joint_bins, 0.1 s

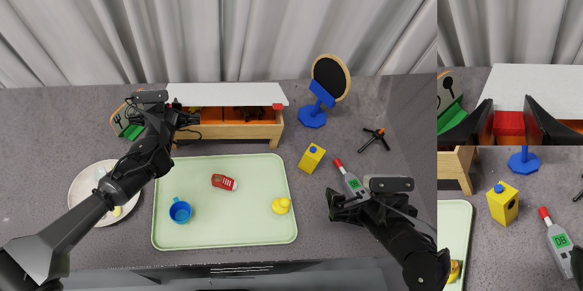R joints -16 36 -42 22 51 -23, 218 -290 178, 80 5 -60, 3 -100 -4, 99. L joints -35 91 -77 62 37 -74, 445 116 202, 91 1 -42, 0 -100 -1, 24. Camera 4 -2 722, 53 0 -85, -2 -100 -1

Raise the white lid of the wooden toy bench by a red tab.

129 128 128 127 128 128 255 131 132 118 122 127 137 54
